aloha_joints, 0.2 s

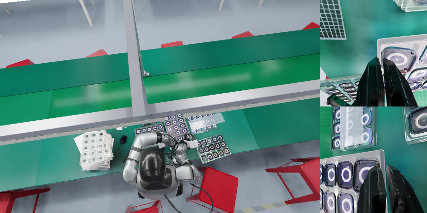R joints -6 -23 25 -25 71 -33 -84, 253 -225 70, 54 -46 -70, -83 -15 -54, 7. L joints -114 2 -111 18 66 -41 -6, 233 -119 72, 14 -28 -95, 98 18 10, 4. Camera -83 -34 1235, 47 0 -88, -4 -100 -2
[-1.988, 0.030, -1.941, 0.312, 1.143, -0.712, -0.101, 0.05, -0.111, -0.397, 0.442, -0.438, 1.235, -0.572, -1.465, 0.09]

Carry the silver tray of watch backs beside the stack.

[-1.990, 0.028, -1.939, 0.313, 1.137, -0.704, -0.106, 0.00, -0.119, -0.416, 0.452, -0.436, 1.234, -0.589, -1.477, 0.00]
